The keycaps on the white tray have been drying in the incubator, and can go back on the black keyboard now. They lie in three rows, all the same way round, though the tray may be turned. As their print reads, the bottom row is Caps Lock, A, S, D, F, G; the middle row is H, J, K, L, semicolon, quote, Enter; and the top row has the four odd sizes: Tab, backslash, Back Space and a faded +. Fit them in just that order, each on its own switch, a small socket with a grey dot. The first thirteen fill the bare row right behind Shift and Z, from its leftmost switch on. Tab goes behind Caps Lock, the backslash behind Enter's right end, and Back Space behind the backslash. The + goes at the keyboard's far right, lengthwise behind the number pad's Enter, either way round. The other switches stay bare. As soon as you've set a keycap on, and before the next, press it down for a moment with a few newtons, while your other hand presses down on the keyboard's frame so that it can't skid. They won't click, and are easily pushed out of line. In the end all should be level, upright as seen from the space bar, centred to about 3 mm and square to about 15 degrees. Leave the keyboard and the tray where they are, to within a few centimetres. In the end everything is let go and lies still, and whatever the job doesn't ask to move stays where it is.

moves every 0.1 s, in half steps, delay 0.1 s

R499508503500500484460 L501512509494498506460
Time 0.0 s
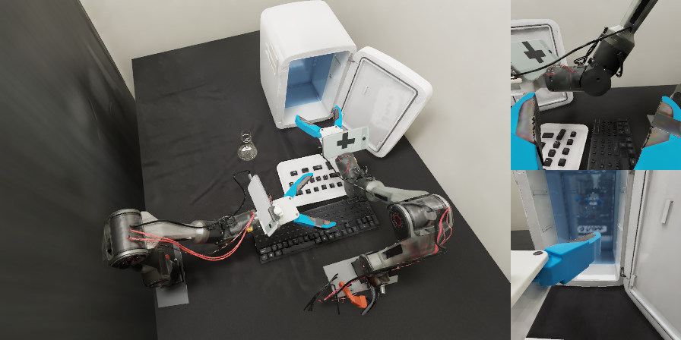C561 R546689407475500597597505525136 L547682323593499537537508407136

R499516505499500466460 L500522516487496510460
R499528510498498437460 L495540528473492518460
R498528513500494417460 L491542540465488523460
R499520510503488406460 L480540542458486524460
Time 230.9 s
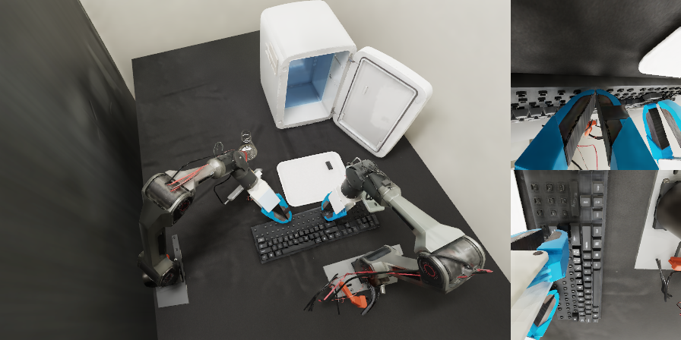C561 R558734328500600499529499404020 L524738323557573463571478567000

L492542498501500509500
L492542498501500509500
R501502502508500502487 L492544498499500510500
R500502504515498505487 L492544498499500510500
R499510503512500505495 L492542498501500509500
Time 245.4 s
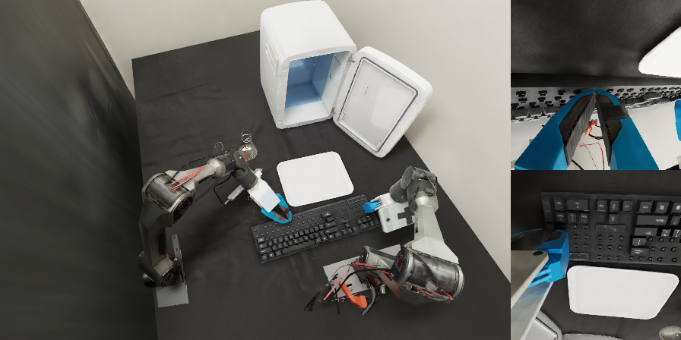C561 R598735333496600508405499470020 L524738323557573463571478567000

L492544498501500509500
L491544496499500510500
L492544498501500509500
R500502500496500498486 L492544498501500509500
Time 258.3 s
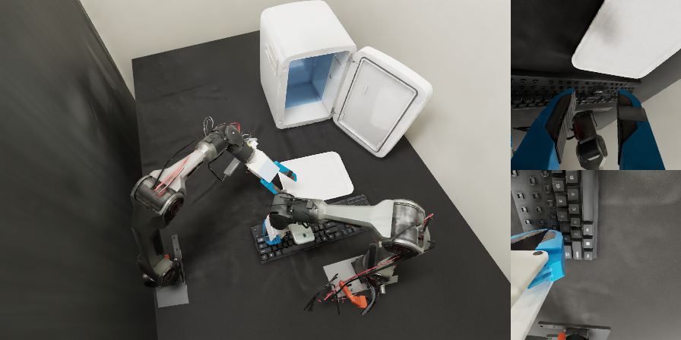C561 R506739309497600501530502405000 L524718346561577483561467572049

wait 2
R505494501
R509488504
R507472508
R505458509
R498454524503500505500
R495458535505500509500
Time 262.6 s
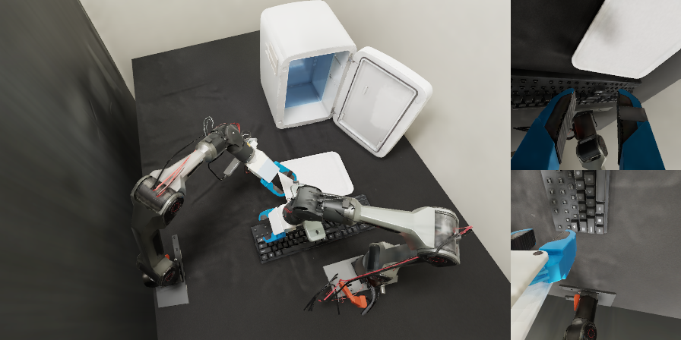C561 R503718310478597507528513405049 L524718346561577483561467572049

hold
hold
hold
hold
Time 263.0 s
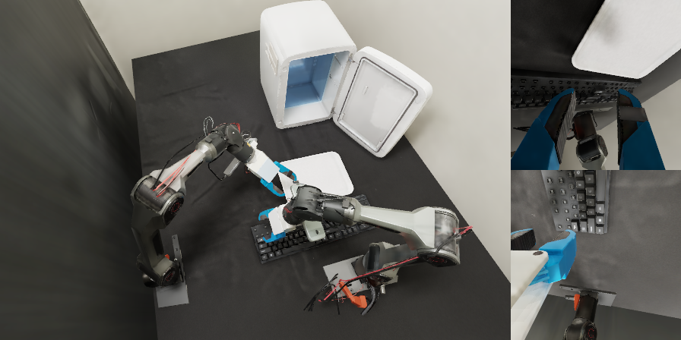C561 R503718310478597507528513405049 L524718346561577483561467572049

hold
hold
hold
hold
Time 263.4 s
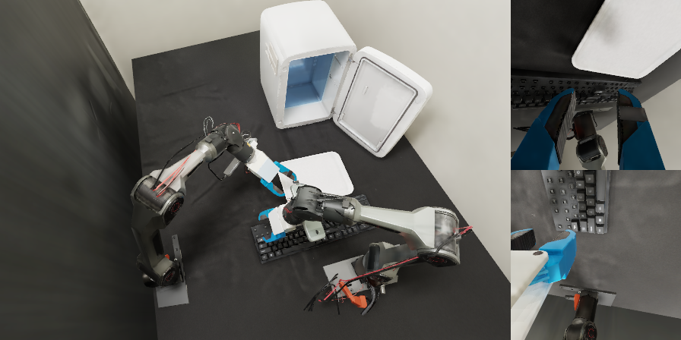C561 R503718310478597507528513405049 L524718346561577483561467572049

hold
hold
hold
hold
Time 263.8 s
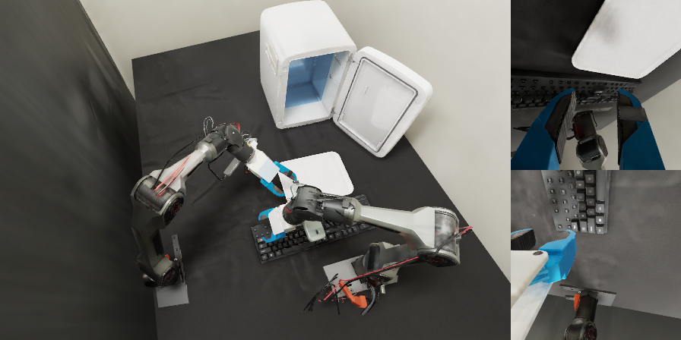C561 R503718310478597507528513405049 L524718346561577483561467572049

done
